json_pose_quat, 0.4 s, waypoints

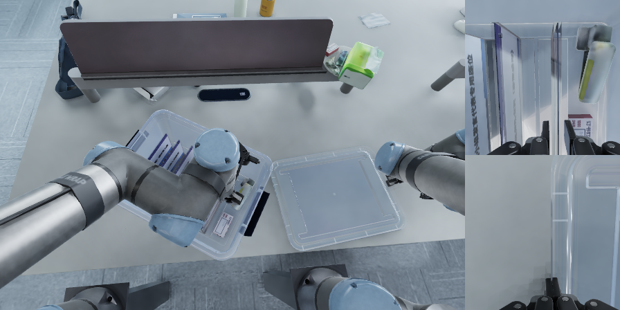R 313 -610 19, 0 0 -100, -13 99 0, 2. L 280 -32 99, 0 0 -100, -51 -86 0, 18. Camera 107 -30 757, 41 -7 -91, -7 -100 4
{"right": {"position": [0.313, -0.610, 0.019], "rotation": [0.002, -0.064, 0.998, 0.000], "gripper": 0.002}, "left": {"position": [0.280, -0.032, 0.099], "rotation": [0.000, -0.964, 0.265, 0.000], "gripper": 0.018}}

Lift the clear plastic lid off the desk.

{"right": {"rotation": [0.003, -0.064, 0.998, 0.001], "gripper": 0.000}, "left": {"position": [0.279, -0.032, 0.151], "rotation": [0.005, -0.964, 0.265, 0.001], "gripper": 0.026}}
